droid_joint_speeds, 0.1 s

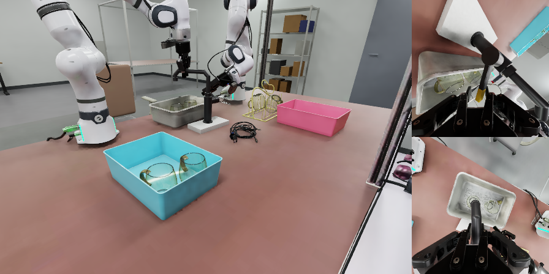R joints 47 -20 29 -140 19 127 -142, 89 -67 277, -6 12 -99, -44 89 14, 27. L joints 1 -1 -62 -156 -116 129 13, 123 43 174, -30 -84 -45, 64 -53 56, 36. Camera 990 -823 429, -64 65 -40, 71 70 1

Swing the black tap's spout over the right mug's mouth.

[-0.01, 0.00, 0.01, -0.01, 0.01, 0.01, -0.01, 0.68, 0.00, 0.00, 0.00, 0.00, 0.00, 0.00, 0.00, 0.59]
